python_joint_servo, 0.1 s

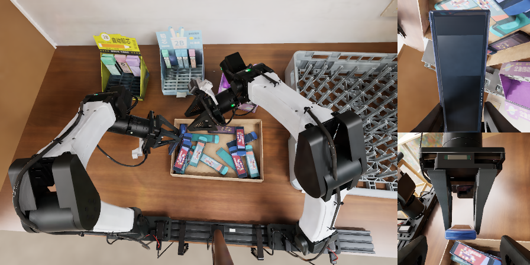R joints 28 119 93 -52 -71 -52, 299 87 195, -38 87 -31, 89 24 -40, 62. L joints 5 94 62 -68 56 -106, 263 136 154, 0 -84 -54, 88 25 -39, 30. Camera 40 10 750, 37 9 -93, 5 -100 -7
right.servo_j([0.482, 2.075, 1.630, -0.913, -1.241, -0.911])
right.gripper.move(0.062)
left.servo_j([0.088, 1.644, 1.080, -1.182, 0.984, -1.849])
left.gripper.move(0.030)

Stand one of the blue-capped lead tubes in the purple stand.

right.servo_j([0.512, 2.045, 1.548, -0.783, -1.230, -0.824])
right.gripper.move(0.061)
left.gripper.move(0.019)
